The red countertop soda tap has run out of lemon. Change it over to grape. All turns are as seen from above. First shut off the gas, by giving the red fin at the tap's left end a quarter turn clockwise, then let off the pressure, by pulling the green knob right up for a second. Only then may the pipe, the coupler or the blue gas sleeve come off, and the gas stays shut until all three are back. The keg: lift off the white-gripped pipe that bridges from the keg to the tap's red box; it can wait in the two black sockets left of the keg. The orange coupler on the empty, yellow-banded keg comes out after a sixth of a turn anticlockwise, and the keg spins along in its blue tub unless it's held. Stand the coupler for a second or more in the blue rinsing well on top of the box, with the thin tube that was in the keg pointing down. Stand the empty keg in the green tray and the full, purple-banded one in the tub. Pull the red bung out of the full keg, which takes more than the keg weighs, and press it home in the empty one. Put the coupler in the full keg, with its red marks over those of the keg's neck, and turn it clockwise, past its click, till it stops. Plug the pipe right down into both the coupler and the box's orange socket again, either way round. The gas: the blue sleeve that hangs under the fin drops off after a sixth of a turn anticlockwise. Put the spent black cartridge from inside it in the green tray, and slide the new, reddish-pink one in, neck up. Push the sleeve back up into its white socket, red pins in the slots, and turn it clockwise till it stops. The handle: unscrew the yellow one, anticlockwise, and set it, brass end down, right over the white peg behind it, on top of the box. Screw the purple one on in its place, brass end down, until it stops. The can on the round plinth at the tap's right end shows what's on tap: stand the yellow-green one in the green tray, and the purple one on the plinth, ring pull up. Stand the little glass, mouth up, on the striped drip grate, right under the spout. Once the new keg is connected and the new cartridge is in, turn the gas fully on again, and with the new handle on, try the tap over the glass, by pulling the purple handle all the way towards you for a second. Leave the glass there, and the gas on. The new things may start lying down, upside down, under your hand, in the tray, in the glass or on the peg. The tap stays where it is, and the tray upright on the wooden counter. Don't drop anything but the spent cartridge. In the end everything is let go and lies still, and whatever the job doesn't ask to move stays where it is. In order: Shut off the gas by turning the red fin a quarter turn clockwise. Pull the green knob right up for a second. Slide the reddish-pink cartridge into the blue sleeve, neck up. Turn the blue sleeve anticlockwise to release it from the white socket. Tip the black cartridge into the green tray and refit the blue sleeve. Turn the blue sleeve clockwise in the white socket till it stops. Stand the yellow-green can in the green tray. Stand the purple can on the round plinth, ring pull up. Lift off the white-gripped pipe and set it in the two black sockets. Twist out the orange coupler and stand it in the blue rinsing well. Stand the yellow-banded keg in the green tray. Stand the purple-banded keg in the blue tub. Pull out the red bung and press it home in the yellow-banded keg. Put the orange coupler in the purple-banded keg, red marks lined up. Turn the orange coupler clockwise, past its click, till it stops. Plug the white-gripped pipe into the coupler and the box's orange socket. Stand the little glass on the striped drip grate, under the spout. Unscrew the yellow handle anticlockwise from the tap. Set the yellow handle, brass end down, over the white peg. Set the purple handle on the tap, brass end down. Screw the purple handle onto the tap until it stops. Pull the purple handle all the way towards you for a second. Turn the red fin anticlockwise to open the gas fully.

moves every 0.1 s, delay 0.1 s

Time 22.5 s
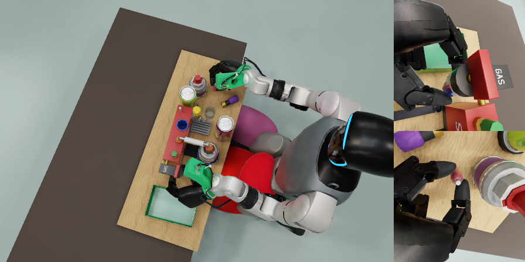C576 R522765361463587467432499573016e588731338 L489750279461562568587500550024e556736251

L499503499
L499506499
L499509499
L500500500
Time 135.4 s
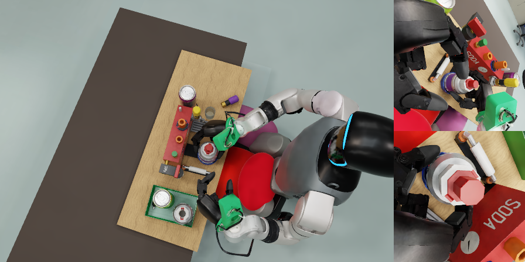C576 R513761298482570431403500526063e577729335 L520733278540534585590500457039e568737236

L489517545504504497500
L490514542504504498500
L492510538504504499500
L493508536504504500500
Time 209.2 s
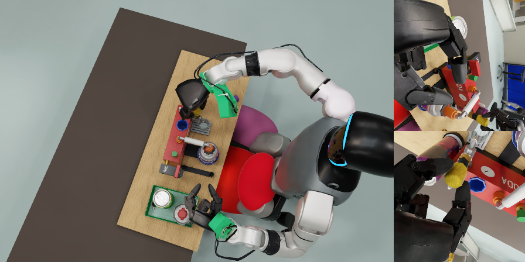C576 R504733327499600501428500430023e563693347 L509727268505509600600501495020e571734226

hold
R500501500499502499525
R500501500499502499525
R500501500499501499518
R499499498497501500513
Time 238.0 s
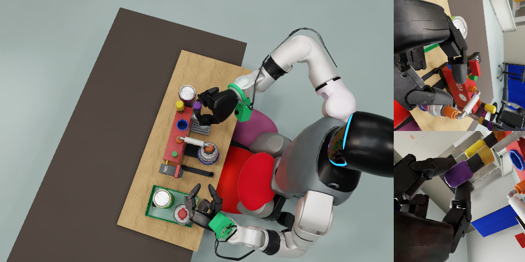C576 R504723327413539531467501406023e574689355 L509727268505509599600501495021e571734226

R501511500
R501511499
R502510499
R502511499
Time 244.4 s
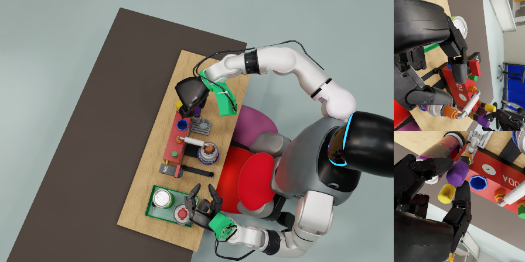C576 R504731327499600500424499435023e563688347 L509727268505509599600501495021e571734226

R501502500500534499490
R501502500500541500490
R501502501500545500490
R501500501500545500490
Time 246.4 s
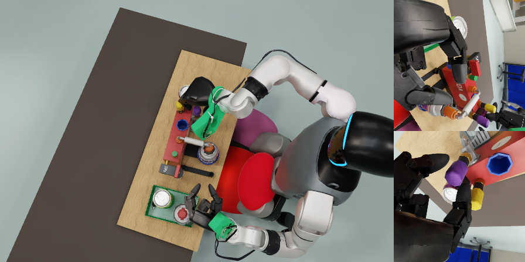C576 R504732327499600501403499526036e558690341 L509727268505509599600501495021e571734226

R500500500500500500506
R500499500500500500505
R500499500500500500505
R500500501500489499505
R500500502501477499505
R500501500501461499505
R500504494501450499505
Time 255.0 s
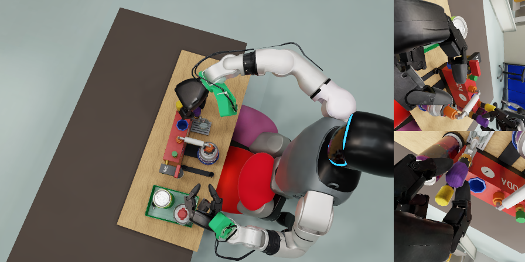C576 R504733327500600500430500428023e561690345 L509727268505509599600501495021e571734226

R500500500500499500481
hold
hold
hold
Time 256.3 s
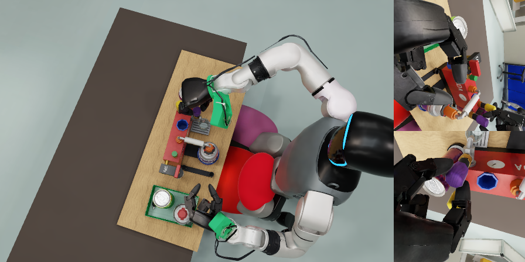C576 R504733327500600500402500481023e563687347 L509727268505509599600501495021e571734226

R502501501500536499490
R502501501500533499490
R502500500500527500490
R502500500500522500490
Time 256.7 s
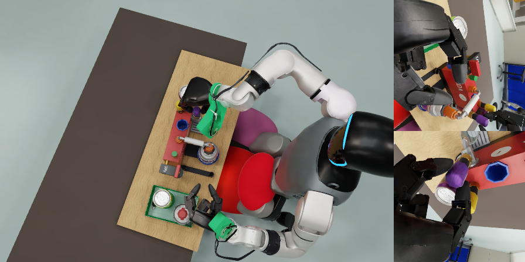C576 R504733327501600500401500516023e560689343 L509727268505509599600501495021e571734226

R502500500499512499490
R501500500499505499490
hold
hold
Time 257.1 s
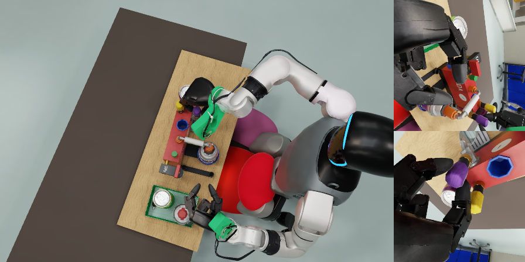C576 R505733327501600499403501526023e558691341 L509727268505509599600501495021e571734226

hold
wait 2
R500500499500499500525
R500500499500499500525
R500500499500500500519
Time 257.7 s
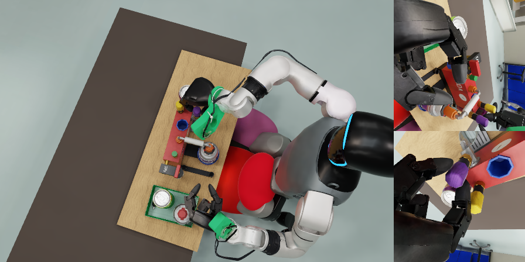C576 R505734327502600498404503526031e558691341 L509727268505509599600501495021e571734226

R499499501501500501512
R499499501501500501509
R499499501501500501507
R499499501501500501506
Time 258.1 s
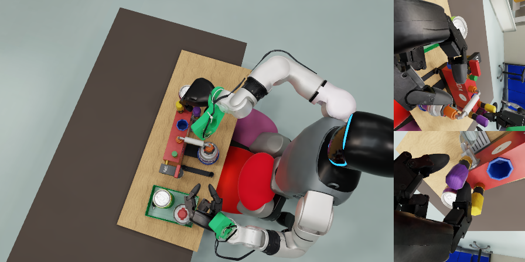C576 R505734327502600499404502526036e558691341 L509727268505509599600501495021e571734226

R499500501500500501506
R500500501500500500505
R500500500500500500505
R500500500500500500505
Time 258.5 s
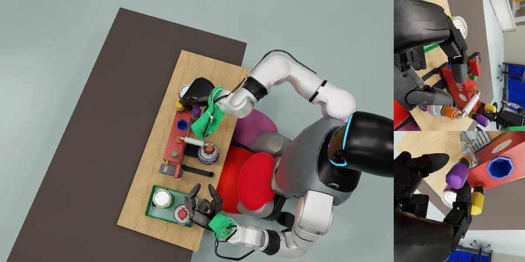C576 R505734327501600499404501527036e559690342 L509727268505509599600501495021e571734226

R499499500499489501505
R499498500499478501505
R499499499500462501505
R499501495500450501505
R499502494501444501505
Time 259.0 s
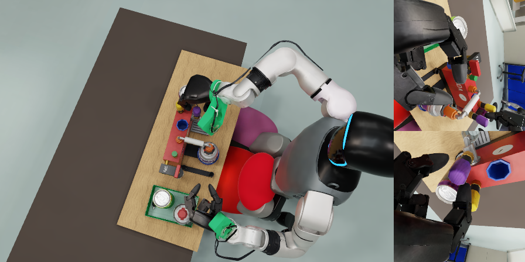C576 R504733328500600498401499490037e562688346 L509727268505509599600501495021e571734226

R500501494501443502505
R501502497501452501505
R502501500501460501505
R501499501500478500505
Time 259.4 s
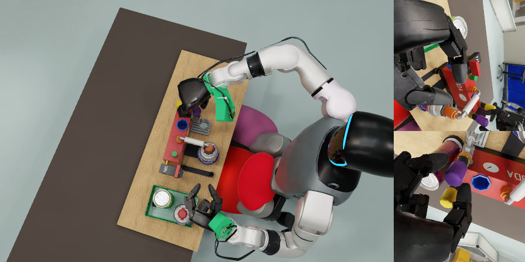C576 R504734327499600500427499431037e563689347 L509727268505509599600501495021e571734226

R501498504499492500505
R500497502
R500498499
R499498500
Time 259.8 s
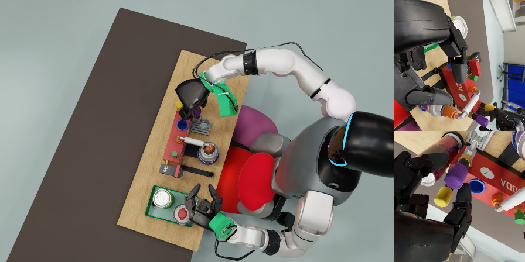C576 R504734327499600500431499428037e562690346 L509727268505509599600501495021e571734226

R499498499
R499498499
R499498499
hold
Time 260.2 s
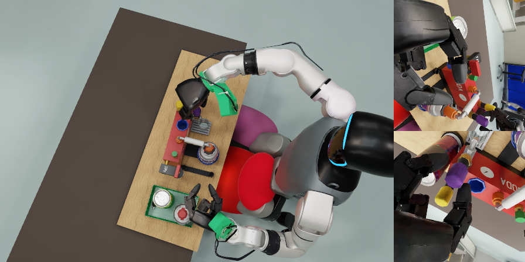C576 R504733327499600499430498428037e562690346 L509727268505509599600501495021e571734226

hold
hold
R500500500500500500460
R500500500500500500460
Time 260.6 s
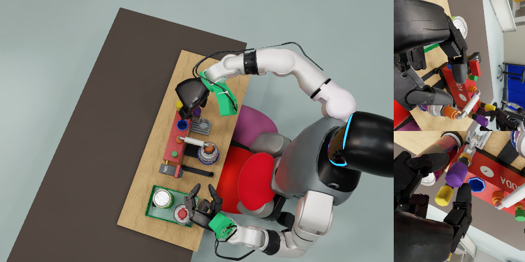C576 R504733327499600498430498429028e562690346 L509727268505509599600501495021e571734226

R500500500500500500475
R500500500500500500480
R500500500500500500480
R500500500500500500480
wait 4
R500500500500506500490
R500500501500512500490
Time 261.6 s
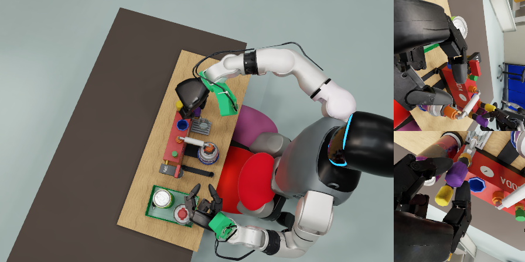C576 R504733327499600498427498431024e563690347 L509727268505509599600501495021e571734226

R501501500500520500490
R500500500500500500490
R500500500500500500490
R500500503
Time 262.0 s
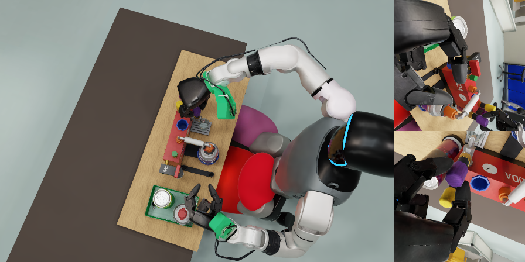C576 R504733327498600497422497437024e564689348 L509727268504509599600501495021e571734226

hold
hold
hold
hold
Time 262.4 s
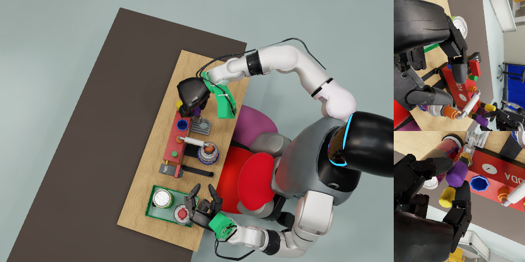C576 R504733327498600497422497438024e564689348 L509727268504509599600501495021e570733225

L496501502492504505512
L491501503485507511512
L482500505476511521510
L475499507471513528508
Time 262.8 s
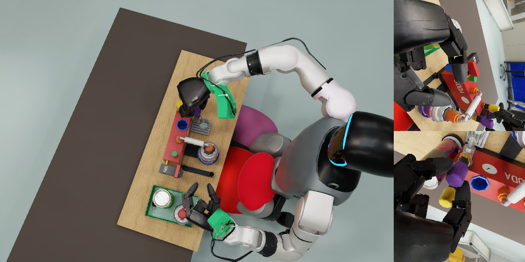C576 R504733327498600497422497438024e564689348 L506726269510524596598512487026e565731223

L470497507468513533506
L468496506468513534506
L469497504468512535505
L470498503468511536505
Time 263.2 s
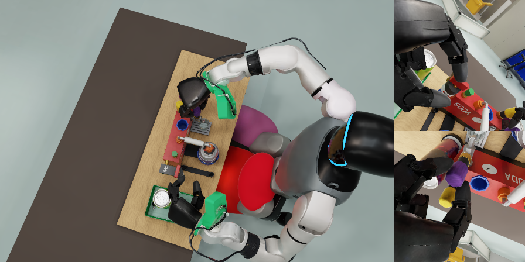C576 R504733327498600497422497438024e564689348 L495724271506562578582542461028e553724221

L476501502468510534505
L480503501468510533505
L487506501472510527505
L490508501476509522505
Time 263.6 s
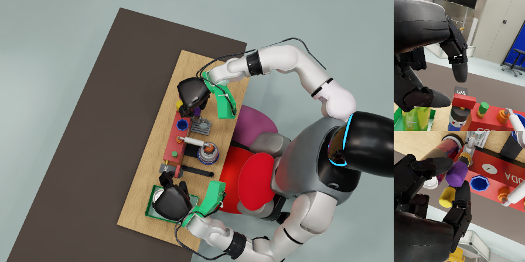C576 R504733327498600497422497438024e564689348 L487725272485585550556550433028e546719221

L494511500483507515505
L495512499488505511505
L496515499494502506500
L496516499498500504500
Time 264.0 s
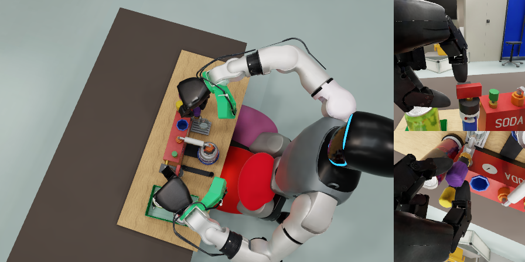C576 R504733327498600498422497438024e564689348 L486731272476590537543544421028e544717221

L496509498
L497504498
L497499499
L498498499
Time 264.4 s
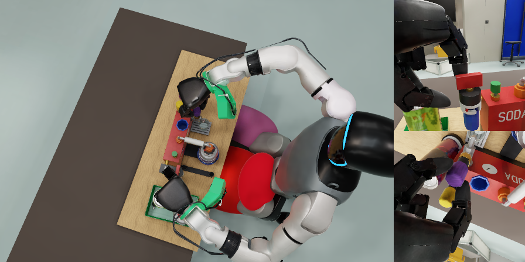C576 R504733327498600498422497438024e564689348 L486733272475590536543544421029e544718221

L498497499
L498497499
L498497499
L498497499
L498497499
L498497499
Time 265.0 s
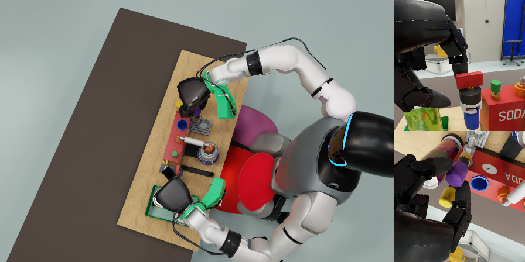C576 R504733327498600498422497438024e564689348 L486733272475590536543544421029e544718221

L499498500
L499499500
hold
L503498497
L507497494
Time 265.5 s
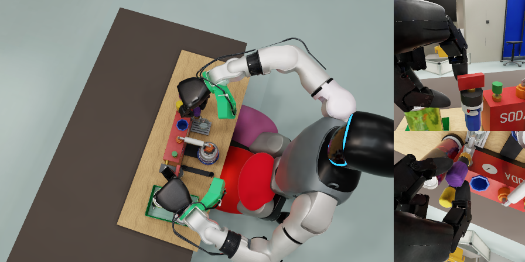C576 R504733327498600498422497438024e564689348 L486733272474590536543544421029e545718221

L510497493
L510498495
L511499497
L512499498
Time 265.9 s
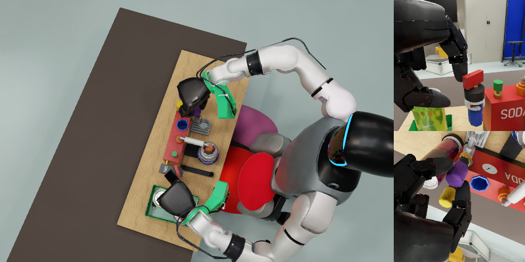C576 R504733327498600498422497438024e564689348 L489732269474589536543545422029e547718219

L509499499
L509499501
L509500503
L508500503
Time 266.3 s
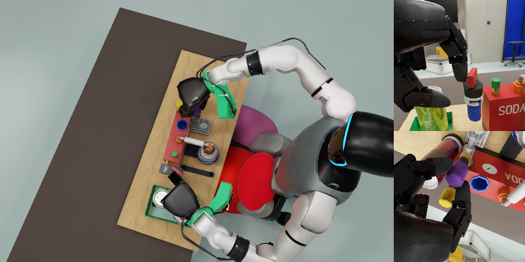C576 R504733327498600498422497438024e564689348 L492732269473589536544545422029e549718217

L507500504
L507501504
L506501504
L505501504
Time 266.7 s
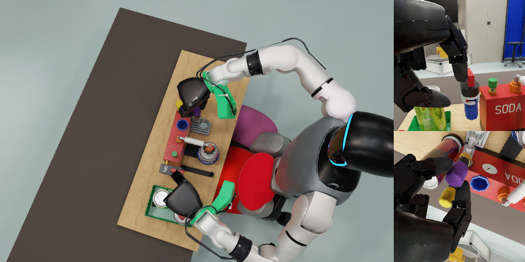C576 R504733327498600498422497438024e564689348 L492732269473589536544545422029e550719217

L505502504
L505502504
L505502504
L505502503
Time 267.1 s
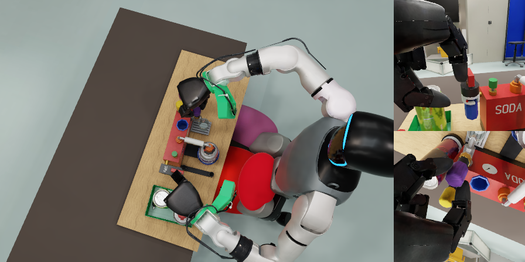C576 R504733327498600498422497438024e564689348 L492732269473589536545545423029e550719217

L505501504
L504501503
L504501503
L504501503
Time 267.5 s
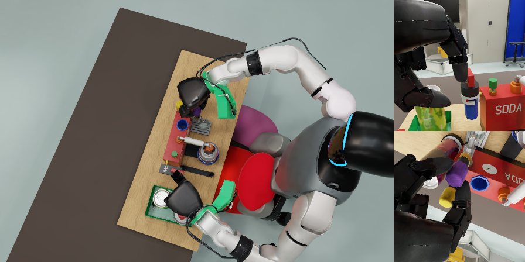C576 R504733327498600498422497438024e565689348 L493732269473589536545545423029e550718217

R501500500501500503490 L501492499500501500500
R503500499502501506490 L498482495500500500500
R508501498504501513490 L499473494506495492500
R511501497505501518490 L497470491511488485500
R514503495507500524490 L500478483519481474500
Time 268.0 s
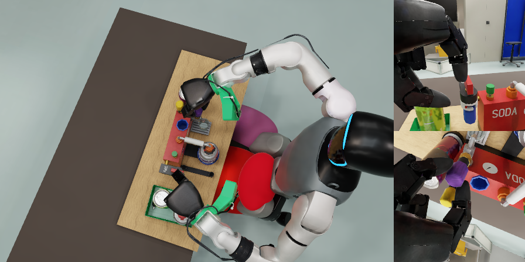C576 R506733327485599501422489438024e568689351 L494725269479589539550545426029e551718216

R515504495508500526490 L502487476524477467500
R514504495508500526490 L506497468528474463500
R513505495507500524490 L508501464529473463500
R510504496505499518490 L511505460529473463500
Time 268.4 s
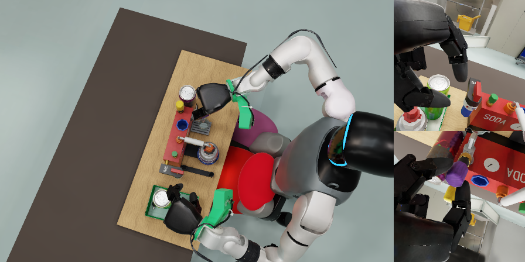C576 R511735325454588510429470437024e575691355 L497724259502575566587531462029e556721215

R507504497504499513490 L513507459528473464500
R504503498502500507490 L512509463524477469500
R503502498501500503490 L510509468519480475500
R503503498 L505506480511488485500
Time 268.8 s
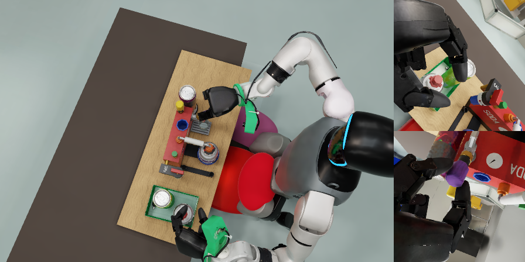C576 R512735325446583513431465436023e576693356 L501727248505554584599507489029e562724215

R503503498 L502503490505494492500
R503503498 L501502496501498497500
R503503498 L500503496500498497500
R503503498 L500503497
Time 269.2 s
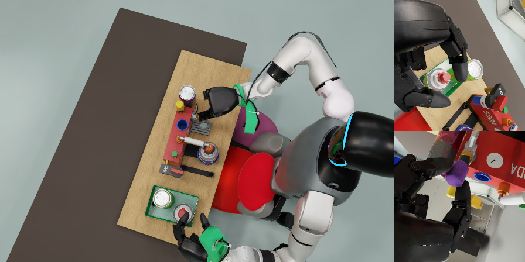C576 R512735325446583513431465436023e576693356 L502727246504550586600503493029e564724215

R503503498 L500503497
R503503498 L500502497
R503503498 L500502498
R503503498
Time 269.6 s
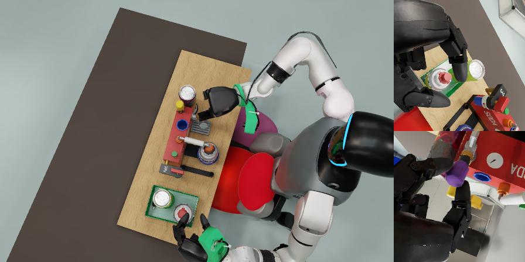C576 R512735325446583513431465436023e576692356 L502727246504550586600501495029e564724215

R503503498
R503503498
R503503498
R503503498
R503503498
R503503498
R504503498
R501502499498499495490
R499501499497499491490
R493499501494500481490
R488497503492500474490
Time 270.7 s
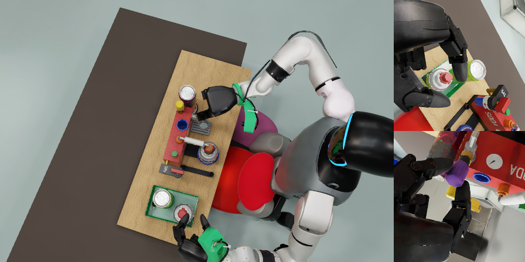C576 R511734326454588511429471436023e574691355 L502727246504550586600501495029e564724215

R485497503490500469490
R485498504490500469490
R489499504491501475490
R492500503493501481490
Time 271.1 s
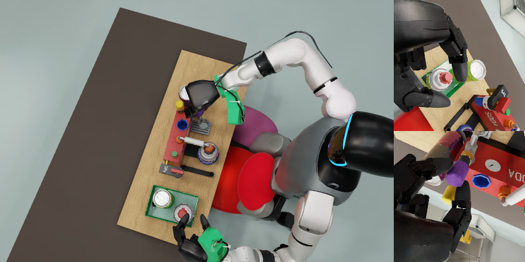C576 R505733327487599503422491438023e568688351 L502727246504550586600501495029e564724215

R497501501495500490490
R499500500497500496490
hold
hold
